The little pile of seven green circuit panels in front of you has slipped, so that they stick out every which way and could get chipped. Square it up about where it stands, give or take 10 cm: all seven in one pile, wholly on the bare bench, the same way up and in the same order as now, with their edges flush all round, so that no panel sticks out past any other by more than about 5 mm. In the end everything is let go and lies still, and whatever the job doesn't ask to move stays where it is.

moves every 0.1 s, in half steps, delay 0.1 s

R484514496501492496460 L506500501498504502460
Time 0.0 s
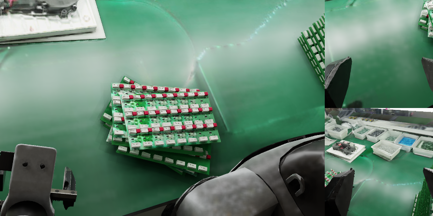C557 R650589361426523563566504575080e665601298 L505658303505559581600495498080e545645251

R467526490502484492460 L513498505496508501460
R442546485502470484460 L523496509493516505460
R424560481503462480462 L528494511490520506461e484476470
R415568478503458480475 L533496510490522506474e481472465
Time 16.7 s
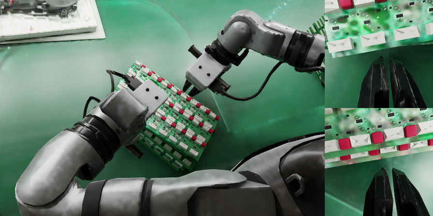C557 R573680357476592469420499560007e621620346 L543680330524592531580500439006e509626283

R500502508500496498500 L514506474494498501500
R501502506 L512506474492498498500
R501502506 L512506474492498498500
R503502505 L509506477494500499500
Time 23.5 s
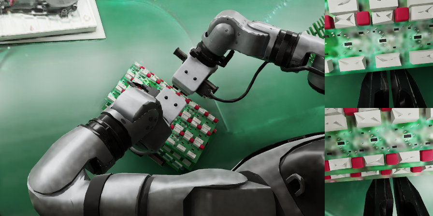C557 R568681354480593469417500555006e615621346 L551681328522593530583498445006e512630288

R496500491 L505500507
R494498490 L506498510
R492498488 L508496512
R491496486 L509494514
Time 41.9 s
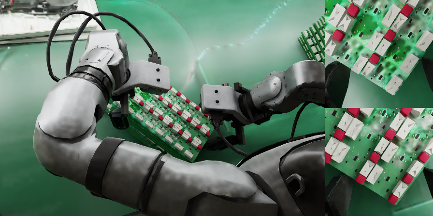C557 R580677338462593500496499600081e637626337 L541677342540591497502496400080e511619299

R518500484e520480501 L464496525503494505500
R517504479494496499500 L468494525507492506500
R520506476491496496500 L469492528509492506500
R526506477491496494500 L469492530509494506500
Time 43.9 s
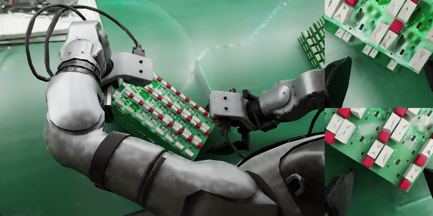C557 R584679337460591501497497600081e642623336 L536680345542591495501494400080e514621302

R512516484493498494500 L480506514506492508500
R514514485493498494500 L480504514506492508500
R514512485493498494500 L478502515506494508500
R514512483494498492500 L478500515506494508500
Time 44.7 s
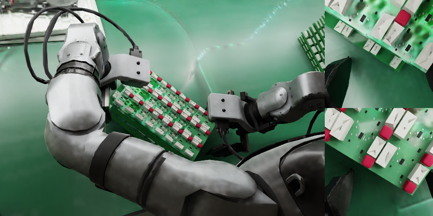C557 R585681336461592500496499600081e642624336 L534682346540592498504496400080e514621303

R506502493 L492498506
L495500503
hold
hold
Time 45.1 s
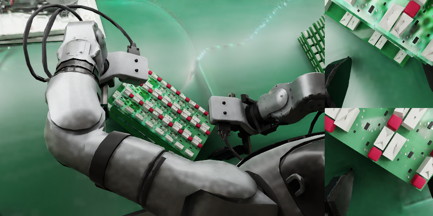C557 R586681336462593498496500600081e642624336 L533681347539592499505497400080e514621303

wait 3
R497500503 L505500497
R495502505 L510500494
R492502506 L514500491
R490502510 L511502488
R489500512 L511504486
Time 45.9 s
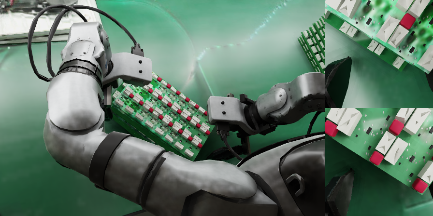C557 R585681335462592497495501600081e642624336 L535681346539592499504497400080e514621302

R491500512 L513504487
R494500509 L509504490
R494500507 L509504490
R492500506 L507504489
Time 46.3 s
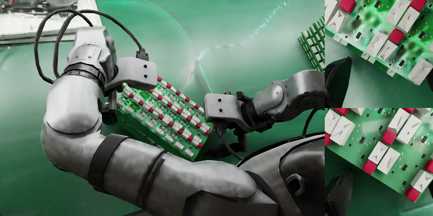C557 R584681336462592497495501600081e640624336 L537681345538592499504497400080e513621301

R491500510 L509502488
R491500510 L509502490
R494500507 L506502491
R494500507 L506504491
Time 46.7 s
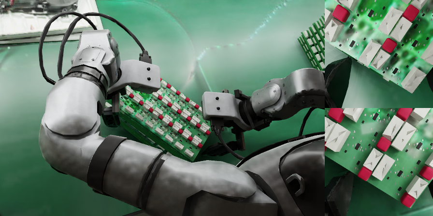C557 R583681337462592497495501600081e639624337 L538681344538593499504498400080e513621301

R494498507 L509504488
R492498508 L513502489
R492498506 L516502485
R494498507 L516502485
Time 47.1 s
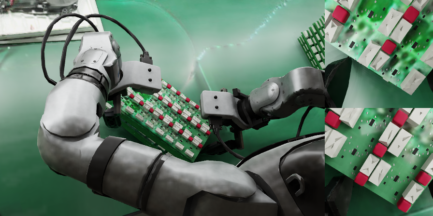C557 R582681338462592498495501600081e639625337 L539681344537593501506498400080e512621300

R494498509 L516504485
R491496510 L516504485
R490496510 L518502486
R490496510 L520502482497504495500
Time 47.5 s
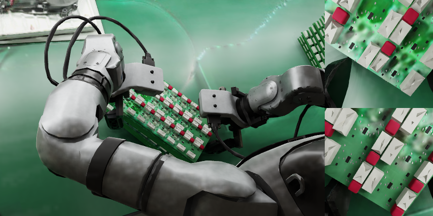C557 R581681338463593497495501600081e638625338 L540681343536593501507499400080e512621299

R488494509 L522502483497504495500
R488494509 L520502484497506495500
R490494510 L520502484495506495500
R490494510 L520502486495506493500
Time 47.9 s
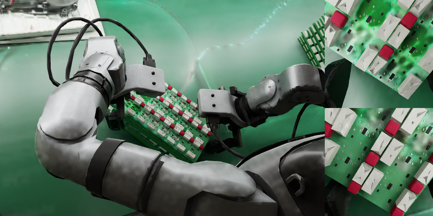C557 R581681338464593496495502600081e637625338 L540681343536593502508500400080e512621299

R490494510 L520502486495506493500
R490494510 L520502486495508493500
R490494506 L517502488495506495500
R493496505 L514502491497504495500
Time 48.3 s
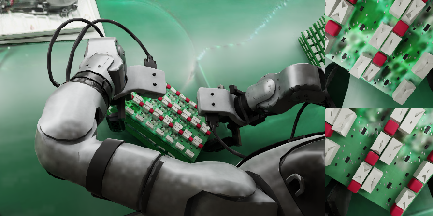C557 R580681339463593498495501600081e637625338 L541681342537593501506499400080e512621299

R498498502 L510502494
L507502495
L507502495
L507502495
L507502495
L507502495
L507502495
L507502495
L507502495
L507502495
L507502495
R499500494 L500500500
R501500486 L493500505
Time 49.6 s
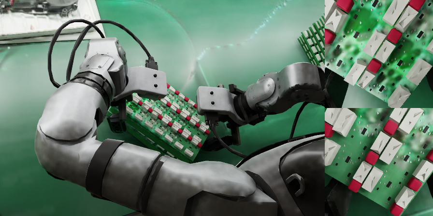C557 R580681339463593497495501600081e637625338 L541681342537593501506498400080e512621299

R512500482 L484496509
R521498478 L476494513
R528498486497490497500 L470492507500490502500
R535502498495482495500 L465490500502478502500
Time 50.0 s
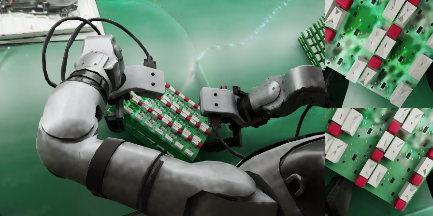C557 R581679338460592500496498600081e639624338 L541681342540592497502496400080e512621299

R536504506497476495500 L461488499505472505500
R532506505497480495500 L463490502505474505500
R529508509497480493500 L467492499505472505500
R529508515497478493500 L465494492505468505500
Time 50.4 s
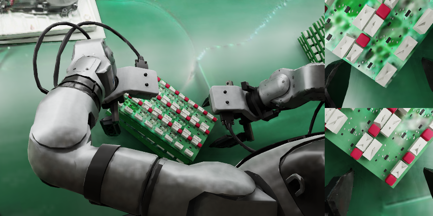C557 R585678340460591493482499598081e642617339 L537680338541591501514495401080e509620295

R532508522499476494500 L462492487505466505500
R531510517499480494500 L466492494505472505500
R525510518497480493500 L473494494505472507500
R523510524497478493500 L474496488505470507500
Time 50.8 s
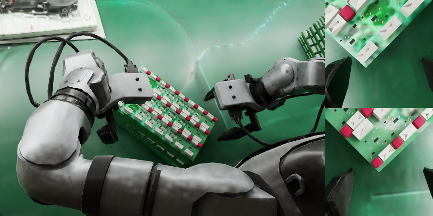C557 R587677344461591489470499595081e643614340 L535680335541591505526494404080e507618290

R522510532499476494500 L471496481505466507500
R522512528500480492500 L474496486505470507500
R513512525500482492500 L484496488505472507500
R501510523499480494500 L492496490504472509500
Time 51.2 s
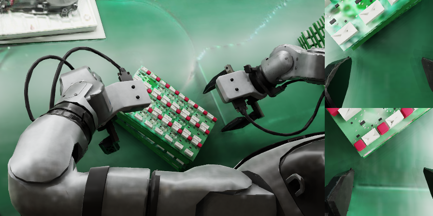C557 R587677349464592483455499589081e641613341 L535680330539591512541494409080e506617284

R497510524499480494500 L495498485504470509500
R498510526499480494500 L495498487502470509500e499506475
R495512521500482492500 L498500489502470509500
R490512518500482492500 L501498496504470511500
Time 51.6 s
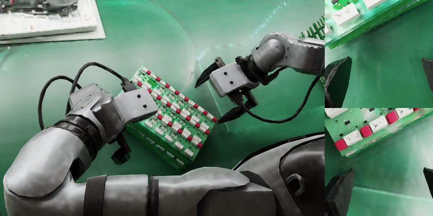C557 R584678352466591478444498583081e637614344 L538680326538591516552493415080e506618281

R488512518500482492500 L504498499504472509500
R490512518499482494500 L501502496502472509500
R499510514501490494500 L492502498502480511500
R500510510501492494500 L492502500502482511500
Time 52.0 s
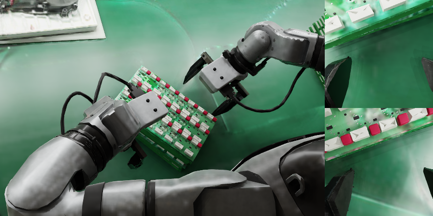C557 R579678355469592474433498574081e630615346 L543679324534591522564494423080e507622280

R496510507499490494500 L494504501500482510500
R494510509499490494500 L498506500500480508500
R496510509501490494500 L494506501500480510500
R498510510501492494500 L492506500500482510500
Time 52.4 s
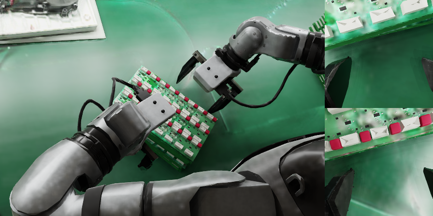C557 R576679355471591472427499569081e627616347 L546680324533591524569494428080e509625280

R496508509501492494500 L490504500500484510500
R498508510501494494500 L488506497500486510500
R502508509501496494500 L488506499500488510500
R503508507499498494500 L487506501500490510500
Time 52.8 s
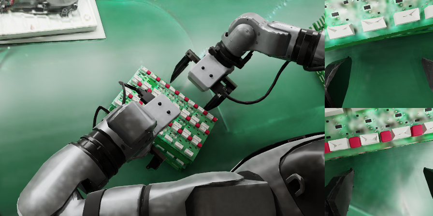C557 R574679355473592470423498564081e623617347 L549680324531591527574495433080e511629280

R501508504499498494500 L487506501500490510500
R501508504501498494500 L487508501498490510500e499498506
R501508504501496494500 L488508499498490510500e496494507
R501508504501496494500 L488510497496490507500
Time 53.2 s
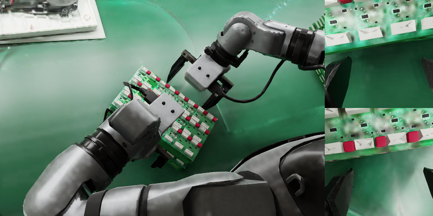C557 R572680355474592469421498561081e621618347 L550680325529591529577496436080e512632281

R501508504501496494500 L491510496496490507500
R501508504501498494500 L492510500498490508500
R502508502501496494500 L488510499498490510500
R501508504501496494500 L485510501498490510500e497494505
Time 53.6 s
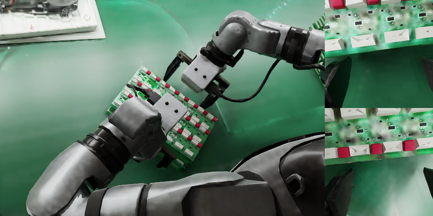C557 R571680355476592468418498557081e619618347 L552680325528591529580495440080e513633283

R501508504501496494500 L487508501498490510500e494490509
R501508504501498494500 L490510498498490508500
R505506505501500494500 L489510495496494507500
R509506506501502494500 L486508497498496508500
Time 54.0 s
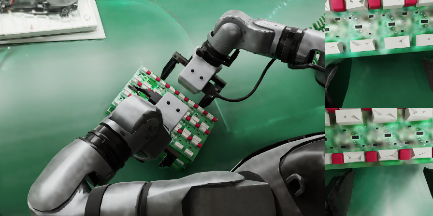C557 R569680354477592467416498554081e616619347 L553680325526592531583495444080e513633284

R509506506501504494500 L482508496498498508500
R509506506501504494500 L482508498498498508500
R509506506501504494500 L482508498498498508500
R507504506 L484506498498500508500
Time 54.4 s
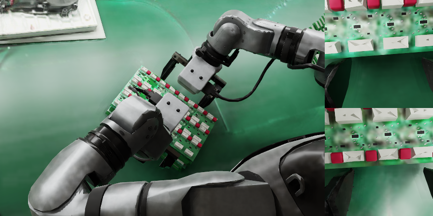C557 R569681354478592468416499554081e616619347 L553681325525592530583495444080e513633284

R505502503 L488504499
L492502500
L496500501
hold
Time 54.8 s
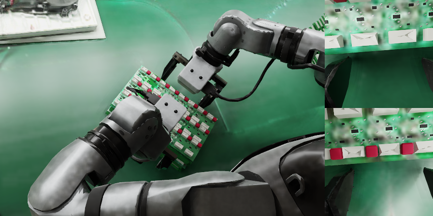C557 R570681355479592468417500555081e616618347 L551681325523593529583497444080e513633284

hold
hold
hold
R497500495500500500484 L498500498500500500484
R492502490500500500484 L498502498500500500484
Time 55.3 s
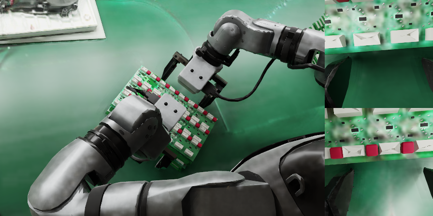C557 R570681355479592468417500555077e616618347 L551681325523593529583498444076e513632284

R491502486500500500492 L500502498500500498491
R489500485 L504500501
R491500488 L506500499
R492500490 L506500499e494490507
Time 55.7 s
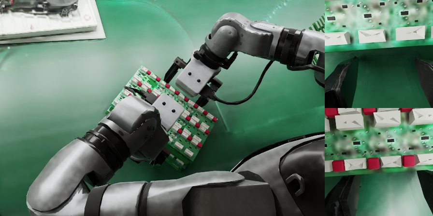C557 R569681353480593468417501555065e616618347 L550682325522593530583498444064e513632284

R491500488 L508500502e494488509
R489500487 L508500502
R492500490 L504502499
R491500488 L502500500
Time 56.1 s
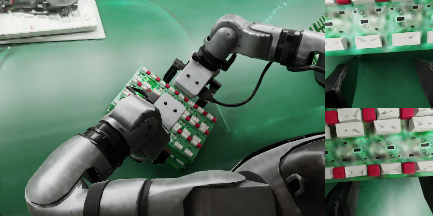C557 R569681352480593469417501556065e616618347 L551682325523593530583498444064e512631285

R487500485 L503500503
R489500485 L503500503
R489500485 L503498503
R487500485 L503498503
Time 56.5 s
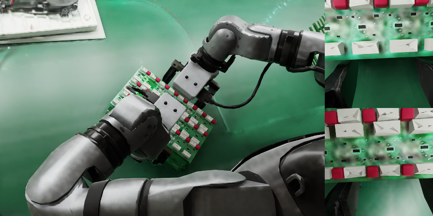C557 R568681351480593469417501556065e616618347 L551682325523593530583498444064e512631285

R488500483 L503498505
R486500480 L503498505
R484500480497496503500 L503498503
R488500483497496503500
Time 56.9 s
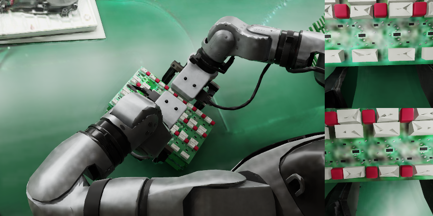C557 R568681351481593470417501556065e616618347 L552681326523593530583498444064e512631286

R489500485 Le496492507
R491500488495496503500 Le494490507
R494500490495498503500
R494500492497498503500
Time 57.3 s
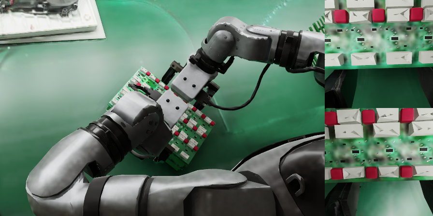C557 R568681351481593470417501556065e616618347 L552681326523593530583498444064e512630286

R492500490497498505500
R492500488497498505500
R492500488497498503500
R492500490
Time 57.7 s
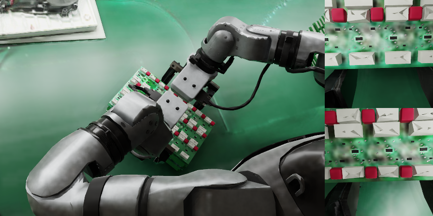C557 R568681351481593470417501556065e616618347 L552681326523593530583497444064e512630286

R492500490
R492500490
R494500490
R495500493
R495500493
R495500493
R497500495
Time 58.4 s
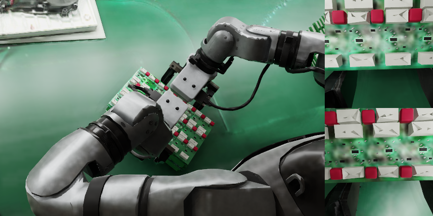C557 R567681350480593470417500556065e616618347 L552681326523593530583497444064e512630286

R499500496
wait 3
R498500498498500502507 L500500502500500500508
R500500498498500502507 L500500502500500500508
R500500500500498500505 L500500502500500500505
hold
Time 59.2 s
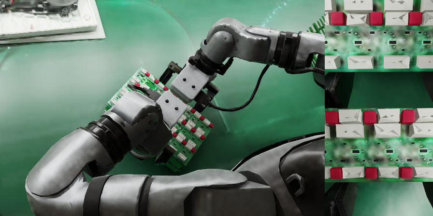C557 R567681350479593468417500556071e616619347 L552681326523593529583498444071e512630287

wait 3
R502498502
L502500500
R501498504 L500500498
R503498507 L499500496
R506498510 L496500491
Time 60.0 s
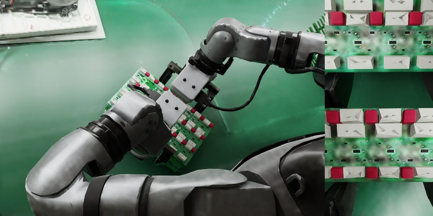C557 R567681350480593468416501555072e616619347 L552681326523593529583497444071e512629286

R509498514 L494500488
R514496522 L490498481
R518496529 L487498476
R529488535498514500500 L477490474502508498500
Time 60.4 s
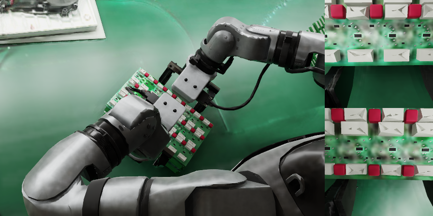C557 R567681350479592466414500552072e617618347 L550681324523593529583497444072e510627283

R539482544496524501500 L471482475507516495500
R542478530490532508500 L466478486512522491500
R541480511484532515500 L476478499516526483500
R536480504483532519500 L476478507519528480500
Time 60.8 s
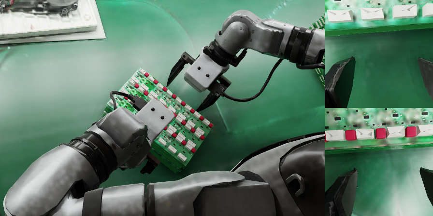C557 R572678353473590465420500560072e621617347 L545678321529591531578496438072e507620277

R532478503485530521500 L474482506517528477500
R532476503485530519500 L470482505517528479500
R534476504485530519500 L470482505517528479500
R534476506485532519500 L466482505517526481500
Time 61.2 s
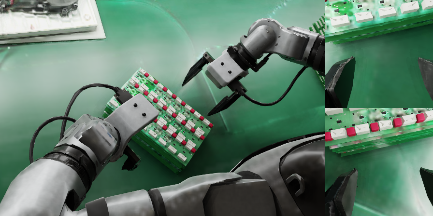C557 R579675352455581461432497573072e633617344 L540674323548580535565493425072e505612270

R536476506485532521500 L464482504517526481500
R536476506485532521500 L460480505517524481500
R537476507485530519500 L458480505516524483500
R537476507485530519500 L460480505517524481500
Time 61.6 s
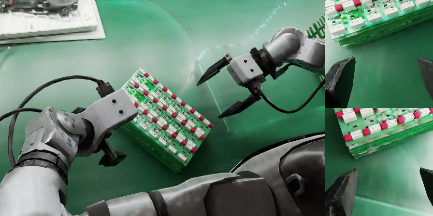C557 R584672351441571462443497582072e641617340 L535671324562570534554493416072e505612269

R539476509483532519500 L458482503516524483500
R535480508486528515500 L460484503514520485500
R532484511489524512500 L465484502511514488500
R528490513492520506500e521502478 L471488500508508492500
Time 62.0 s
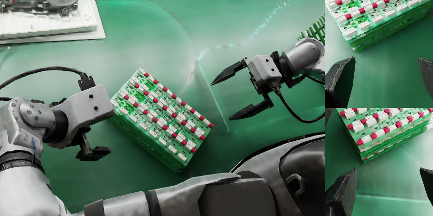C557 R588668350427559465455499590072e646616336 L531669325575559530540496408072e506617271

R526494514495516503500 L477490501505504495500
R521498515498512498500 L484492500
R516500512499508496500 L487494501
R518504510499508494500 L492496500
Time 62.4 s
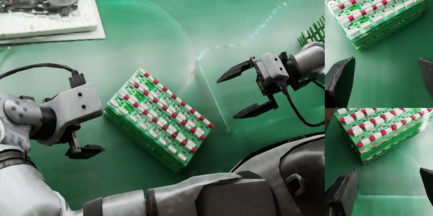C557 R589666350423555468461499592072e649617333 L528668325578556528535498406072e506620273

R518504510497508493500 L491496502
R519506508497506493500 L491496502
R513504507499506496500 L491496502
R509504504 L494498501
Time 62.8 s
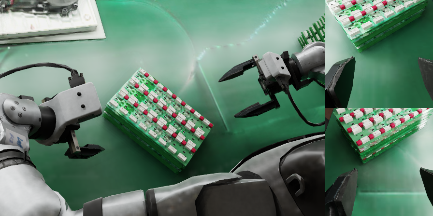C557 R591667351423555469462500593072e649617333 L528667325578556529536498407072e506620273

R505502503 L496500499
hold
hold
hold
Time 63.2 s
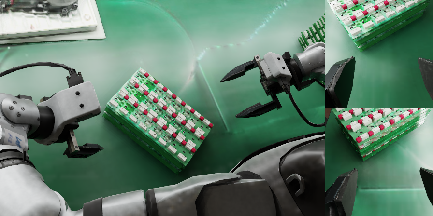C557 R592667351423556470464500593072e649617333 L528667325578556529536498407072e506619273

hold
hold
hold
hold
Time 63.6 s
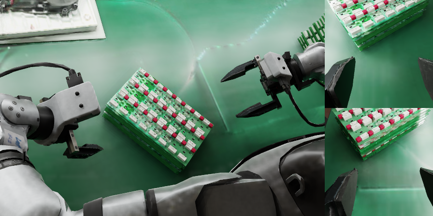C557 R592667351423556470464500593072e649616333 L527667325578556529536498407072e506619273

hold
hold
hold
hold
